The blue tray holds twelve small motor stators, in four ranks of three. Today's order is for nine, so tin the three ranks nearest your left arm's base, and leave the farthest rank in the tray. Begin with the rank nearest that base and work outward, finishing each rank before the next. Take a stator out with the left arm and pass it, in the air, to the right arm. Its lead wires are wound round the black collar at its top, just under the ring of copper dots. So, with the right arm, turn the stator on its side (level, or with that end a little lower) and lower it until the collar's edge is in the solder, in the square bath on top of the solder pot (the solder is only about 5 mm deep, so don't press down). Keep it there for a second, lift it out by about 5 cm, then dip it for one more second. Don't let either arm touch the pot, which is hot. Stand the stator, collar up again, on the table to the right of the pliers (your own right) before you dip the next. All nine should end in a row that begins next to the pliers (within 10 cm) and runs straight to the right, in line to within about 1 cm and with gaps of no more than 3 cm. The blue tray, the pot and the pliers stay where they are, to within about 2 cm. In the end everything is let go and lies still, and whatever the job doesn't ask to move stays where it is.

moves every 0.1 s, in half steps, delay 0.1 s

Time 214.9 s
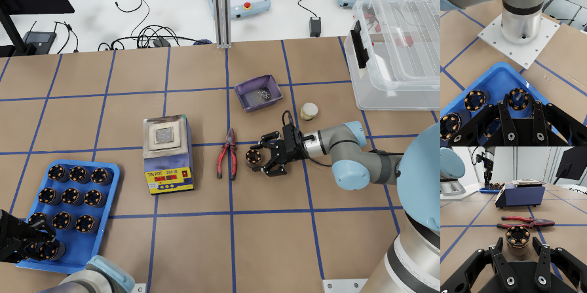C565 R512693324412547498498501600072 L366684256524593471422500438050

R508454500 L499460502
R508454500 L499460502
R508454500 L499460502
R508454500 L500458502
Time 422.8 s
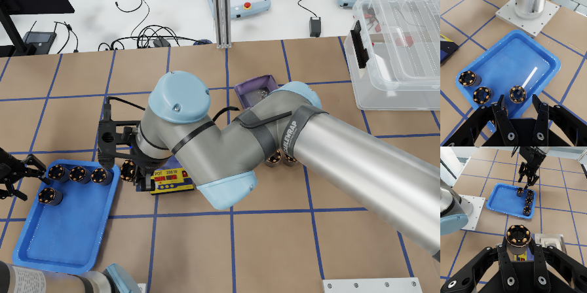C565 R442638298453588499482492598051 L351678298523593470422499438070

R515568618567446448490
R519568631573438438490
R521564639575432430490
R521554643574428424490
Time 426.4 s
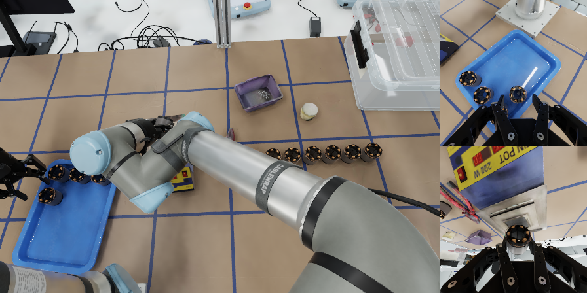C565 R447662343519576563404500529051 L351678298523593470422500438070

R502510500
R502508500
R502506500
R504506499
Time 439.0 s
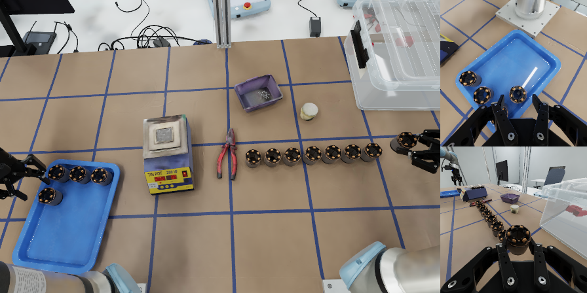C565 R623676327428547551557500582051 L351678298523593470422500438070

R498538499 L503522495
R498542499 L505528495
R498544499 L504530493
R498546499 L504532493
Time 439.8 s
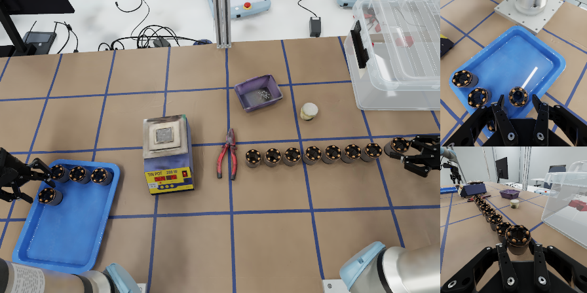C565 R623686327428547551557500582051 L351683297523593471422500438070

R498542499 L502524493
R498538499 L503520495
R498530499 L503516495
R498524499 L501512498
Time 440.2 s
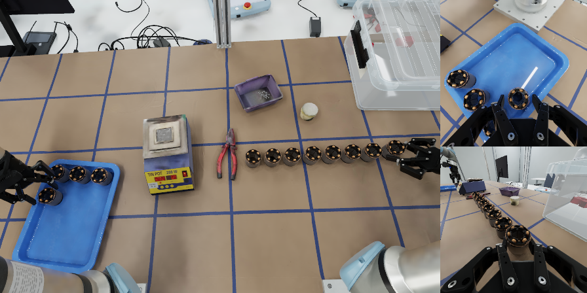C565 R623691327428547551557500582051 L352687296523593471422500438070

R498516499 L501508498500500500460
R498512499 L501506498500500500460
R498508499 L500504498500500500460
R498504500
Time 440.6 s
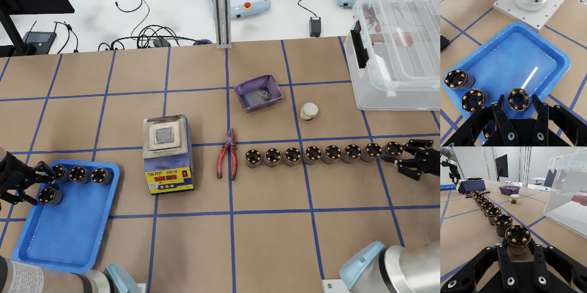C565 R623693327428547551557500582051 L352687296523593471422500438054

R498502500500500500522 L500502498500500500460
R500502498500500500522 L500502500500500498460
R500502498500500500522 L500496500500500498460
R500502498500500500522 L500492500500500498460
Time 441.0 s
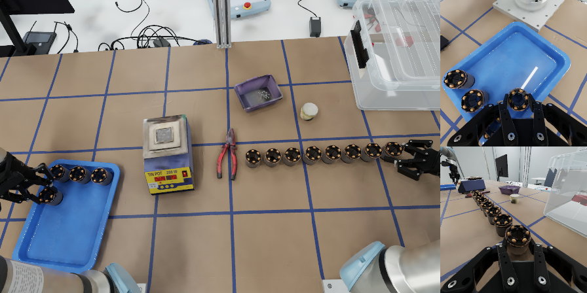C565 R623693327428547551557500582051 L352687296523593471422500438050

R500496498500500500521 L502482500
R501490498500500500505 L500472500
R503480497 L500466500
R505470497 L499460502
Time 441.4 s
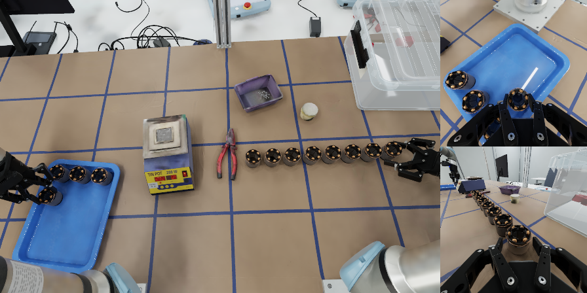C565 R622693327428547551557500582072 L352686296524592470422500438050

R507462496 L499458502
R509456496 L499458502
R512454497 L499458502
R512454497 L499458502
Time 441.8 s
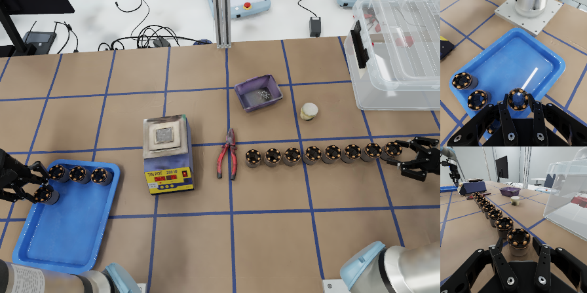C565 R623689327427547551557500582072 L352682296524592470422500438050

R512452497 L499458502
R509452496 L499456502
R509452496 L498456500
R509452496 L500456500
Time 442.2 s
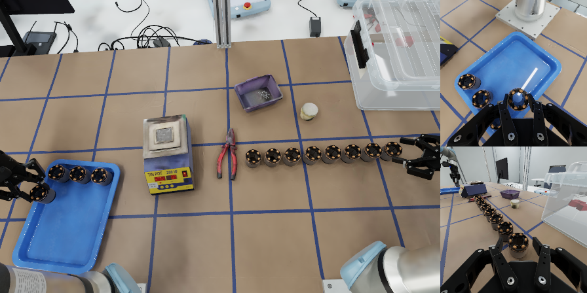C565 R624684326427547551557500582072 L352677296524592470422500438050

R509458496 L500458500
R510462498 L500460502
R508472498 L499470502
R506482499 L499478502
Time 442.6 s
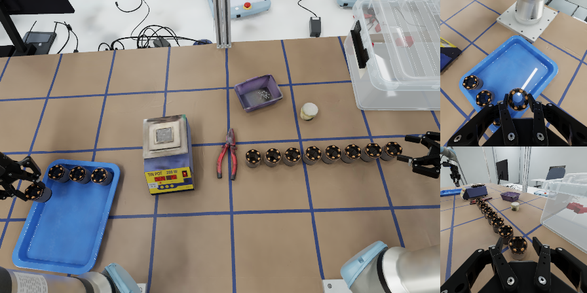C565 R624679326427547551557500582072 L352672296524592470422500438050

R504488499 L499486502
R504492501 L499490502
R504494501 L500492502
R504496501 L500494502
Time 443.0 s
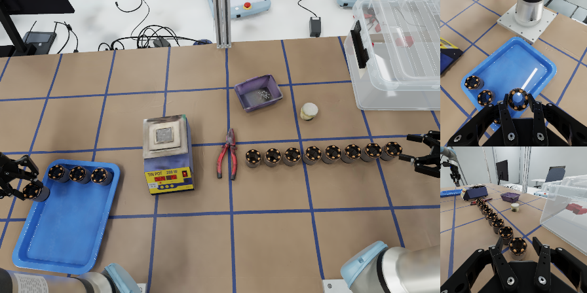C565 R625678326427547551557500582072 L352671296524592470422500438050

R504496501
hold
hold
hold
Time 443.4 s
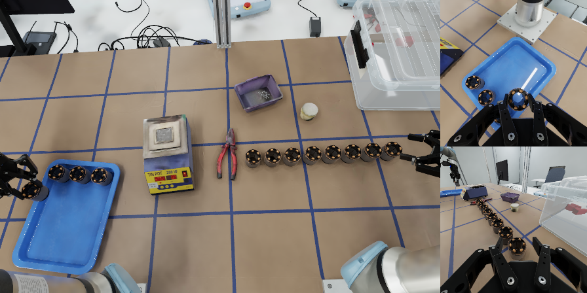C565 R625677326428547551557500582072 L352670296524593470422500438050

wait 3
L508498500502498500490
L535490501503490497490
L577474503504476491490
L627456505504462484490
L677438507502446477490
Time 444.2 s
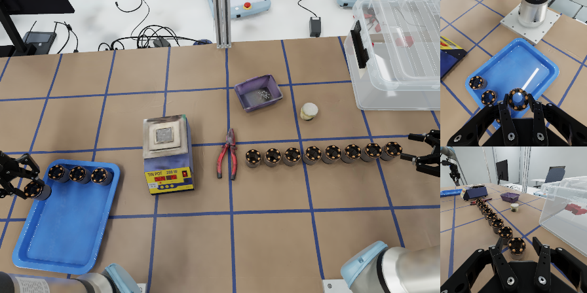C565 R625677326428547551557500582072 L356669297526593473424502435050

L718420505500434469490
L750404503497422462490
L700422501496438468490
L711412496491434465490
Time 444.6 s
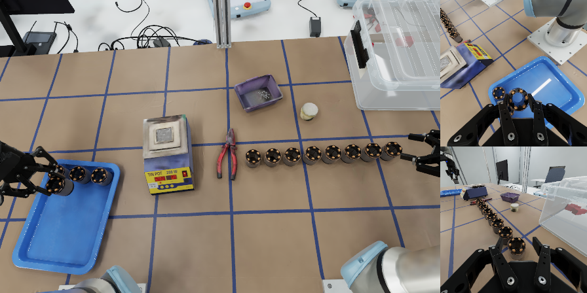C565 R625677326428547551557500582072 L379660298542589482444510418050

L718406491486430460490
L734394487482424455490
L684414487484440463490
L681412483480440460490
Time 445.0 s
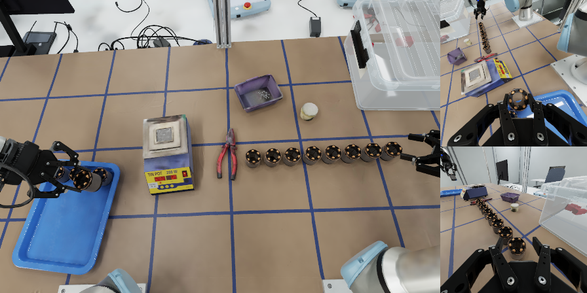C565 R625677326428547551557500582072 L409648297561579495476513404050

L669416482478444460490
L660418480477446458490
L642426481478452462490
L608442485482464469490
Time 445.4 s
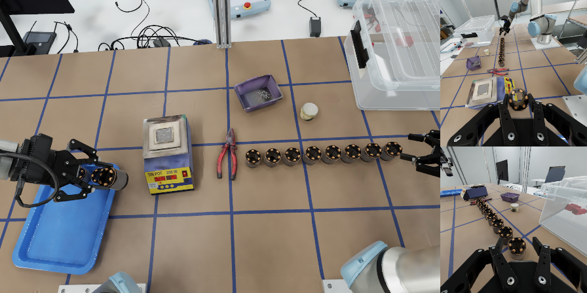C565 R625677326428547551557500582072 L428638295573568504500506400050

L570462491487476481490
L542478494491486488490
L522488497494492493490
L510494498
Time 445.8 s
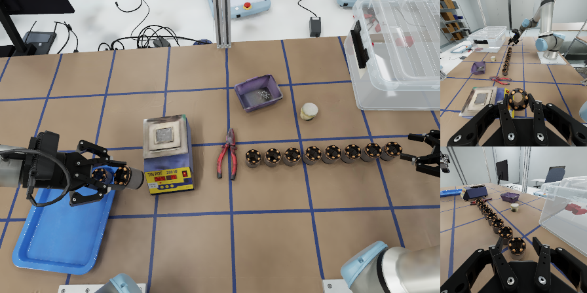C565 R625677326428547551557500582072 L437633294578562508510500400050

L506498499
hold
hold
hold
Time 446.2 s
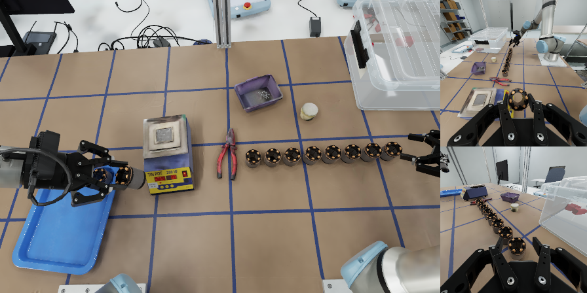C565 R625677326428547551557500582072 L437633293578561508511499401050

R464488497499496496500
R389466487498488490500
R317448470496480484500
R301446461496478483500
R339460466497482486500
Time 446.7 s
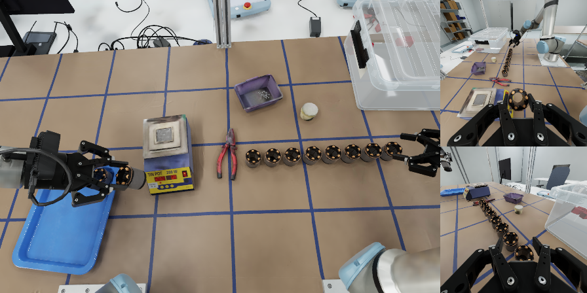C565 R611673324427550546553499585072 L438633293579561508511499401050

R393474475498488490500
R440488484499492494500
R471494491
R486498495
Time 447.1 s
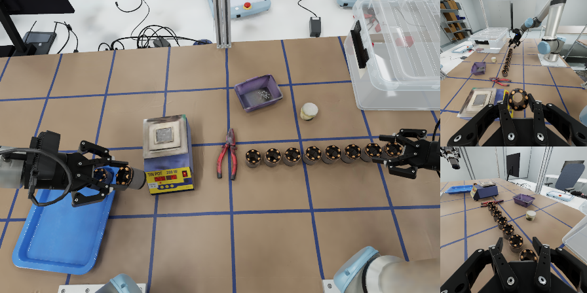C565 R599670321427553542549498587072 L438633293579561508511499401050

R493498498
hold
hold
hold
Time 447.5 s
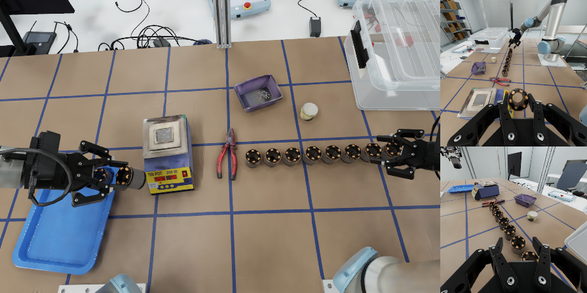C565 R598670321427554541548498588072 L437633293579561508511499401050

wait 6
R499500502
R485498508498496499500
R465496515493490498500
R436492526488482495500
R405488534483476492500
R375484544480470486500
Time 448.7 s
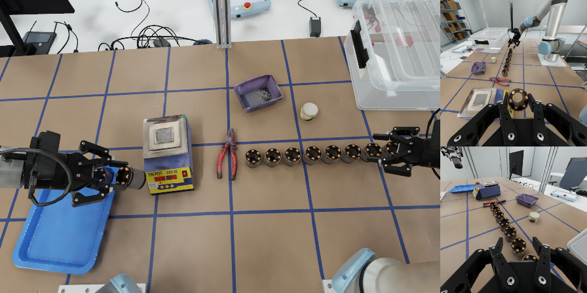C565 R594669322426555538545499589072 L437633293579561508511499401050

R345478547479464483500
R315470551478460477500
R285462548479458474500
R257454542480458470500
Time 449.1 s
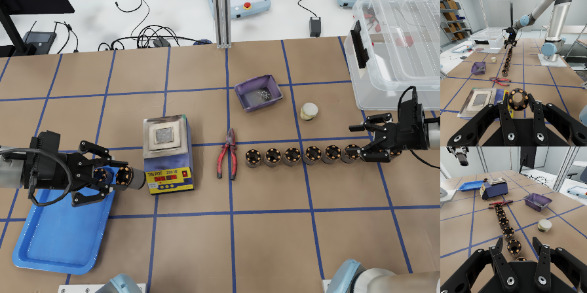C565 R574666329426564519530506595072 L437633293579561508511499401050

R306462530486468477500
R284456519487468474500
R263446508491470473500
R306456501495476479500
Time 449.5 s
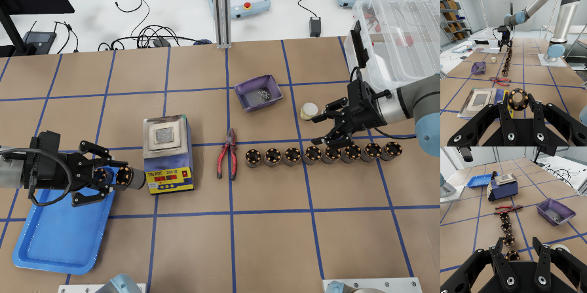C565 R552662333431572506518509598072 L437633293579561508511499401050

R274446489497474478500
R247436471500474477500
R293446472501480481500
R263434452504480483500
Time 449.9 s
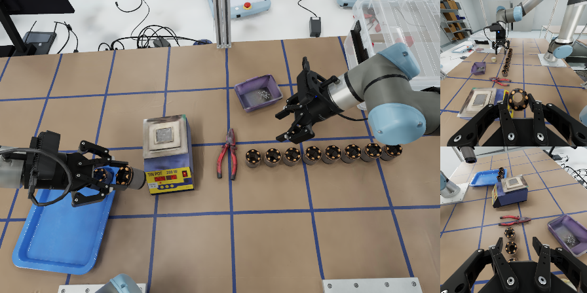C565 R525656332438578497508510599072 L437633293579561508511499401050

R245426430506480484500
R295438438505484488500
R275430416507484488500
R268422395510484489500
